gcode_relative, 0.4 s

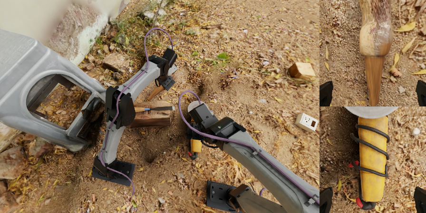R 234 -116 169, 23 2 -97, 6 -100 -1, 89. L 518 124 137, 35 12 -93, -49 -83 -28, 89. Camera 65 -3 781, 40 15 -90, 20 -98 -8

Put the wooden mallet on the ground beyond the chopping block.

T1 G91 G1 X0.0 Y0.0 Z0.0 A0.3 B-0.3 C0.0 S89.5
T2 G91 G1 X-0.6 Y0.0 Z-1.4 A0.1 B0.2 C0.0 S89.6
